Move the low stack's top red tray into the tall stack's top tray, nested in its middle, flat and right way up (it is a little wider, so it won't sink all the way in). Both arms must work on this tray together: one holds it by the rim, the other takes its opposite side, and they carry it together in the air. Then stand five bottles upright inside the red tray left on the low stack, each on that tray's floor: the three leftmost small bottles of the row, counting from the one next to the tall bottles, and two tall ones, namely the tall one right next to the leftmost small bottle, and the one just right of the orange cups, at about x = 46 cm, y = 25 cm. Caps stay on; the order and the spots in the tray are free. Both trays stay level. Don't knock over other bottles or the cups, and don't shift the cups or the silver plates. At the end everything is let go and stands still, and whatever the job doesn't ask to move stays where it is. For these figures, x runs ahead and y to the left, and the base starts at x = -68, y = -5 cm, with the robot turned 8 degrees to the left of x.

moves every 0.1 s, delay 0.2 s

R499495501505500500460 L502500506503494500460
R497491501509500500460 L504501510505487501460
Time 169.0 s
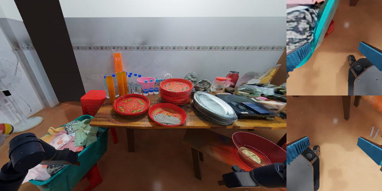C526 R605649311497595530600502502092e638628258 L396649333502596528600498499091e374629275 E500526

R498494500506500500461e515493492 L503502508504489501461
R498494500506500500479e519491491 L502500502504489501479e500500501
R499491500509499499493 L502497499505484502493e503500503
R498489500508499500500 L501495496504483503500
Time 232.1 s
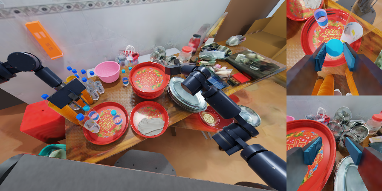C552 R547610402479550584597498526045e599600285 L414630327543587478450503413038e334563293 E507553

hold
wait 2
L499494500
L499488500
L499486501
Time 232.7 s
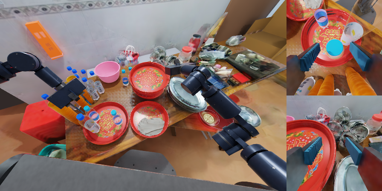C552 R547610402479550584597498526045e599600285 L414629327544587478450503414057e334563293 E507553

L499486501
L499486501
L500492500
L500497500
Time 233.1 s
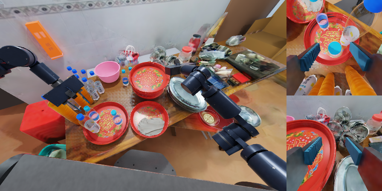C552 R547610402479550584597498526045e599600285 L413623327544587478449503414057e334561293 E507553

hold
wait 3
L503501505501498500500e501501502
L511503518501493498500e504504505
L521505534501487495500e509507511
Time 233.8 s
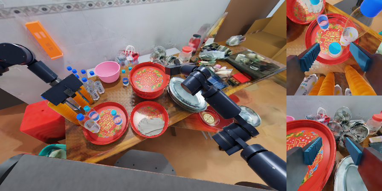C552 R547610402479550584597498526045e599600285 L413622328544587478451503413057e335561294 E507553

L529506550501480493500e513510515
L534507563501476492500e517512518
L536508573501473490500e521513521
L536507580501471489500e523513521
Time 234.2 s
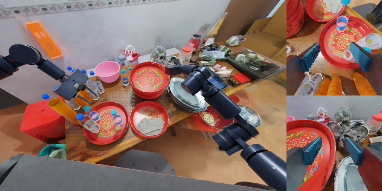C552 R547610402479550584597498526045e599600285 L425625349556583494478508403057e340564299 E507553

L532506583501470488500e526513522
L530504582501471487500e528513521
L525503579501472487500e529511520
L522501572502474488500e529510518
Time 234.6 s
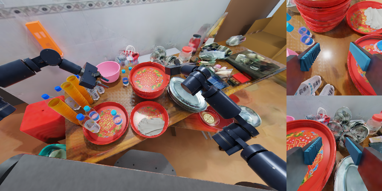C552 R547610402479550584597498526045e599600285 L439628385566571523525508404057e350570308 E507553

L518499563502478489500e528509516
L514498552502482490500e526506513
L511496542502485491500e521505510
L508496529503490494500e516503507
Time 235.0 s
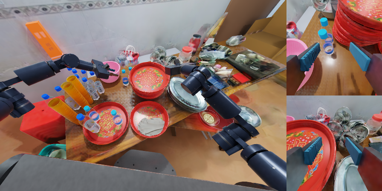C552 R547610402479550584597498525045e599600285 L447628413565559548558502419057e362574315 E507553

L505497516502495497500e509501504
L502499505e504500502
hold
hold
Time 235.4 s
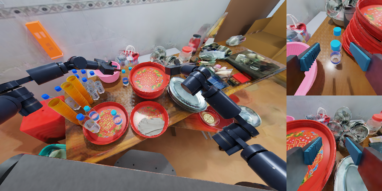C552 R547610402479550584597498526045e599600285 L449627421563554556566500425057e367575317 E507553

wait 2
L502501504e505503501
L506507512501500500500e517508505
L512516516e529513507
L518524513e535515507
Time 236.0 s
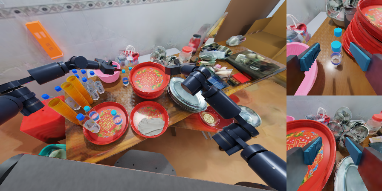C552 R547610402479550584597498526045e599600285 L450628424563554557566502425057e371577318 E507553

L520526507e534513505
L517519501498500499500e523508503
L508508499e510503501
L502501500
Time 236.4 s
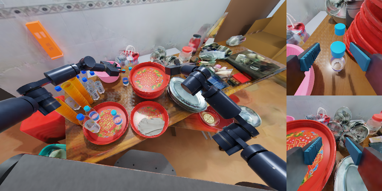C552 R547610402479550584597498525045e600600285 L456638427563554556566501425057e382581320 E507553

hold
hold
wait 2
L500499500500500500460
L500499500500500500460
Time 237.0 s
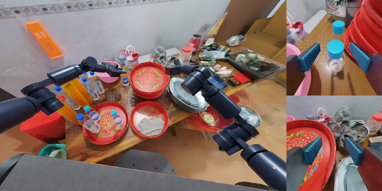C552 R547610402479550584597498525045e599600285 L457639427563554556566500425057e384582320 E507553

L500500500500500500462
L500500500500500500471
L500500500500500500471
L500500500500500500471
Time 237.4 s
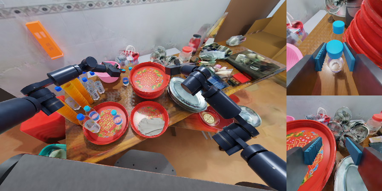C552 R547610402479550584597498525045e599600285 L457639427563554556566500425030e384581320 E507553

L500494500
L500488500
L500485500
L499486500
L499492501
